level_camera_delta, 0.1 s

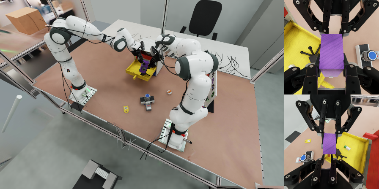R 68 795 915, -59 80 -11, -3 11 99, 28. L 17 752 925, 52 85 -10, 4 -15 -99, 37. Camera 1069, 0 81 59, 100 0 0

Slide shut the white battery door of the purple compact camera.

R496507504499500499501 L500500500500500500463
